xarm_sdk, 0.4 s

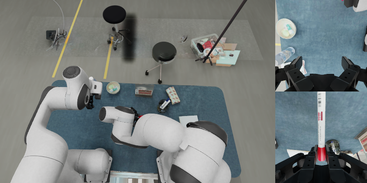R 268 -29 171, 14 -57 -81, 97 26 -1, 15. L 338 251 321, 1 2 -100, -100 0 -1, 85. Camera 42 -22 1138, 40 1 -92, 1 -100 0
right.set_servo_cartesian([268.1, -28.7, 170.6, -179.4, 36.1, 105.2])
right.set_gripper_position(148)
left.set_servo_cartesian([338.4, 250.6, 321.1, -179.6, 1.0, -90.1])
left.set_gripper_position(849)

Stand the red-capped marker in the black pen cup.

right.set_servo_cartesian([305.8, -98.2, 225.1, -179.6, 60.3, 105.1])
right.set_gripper_position(0)
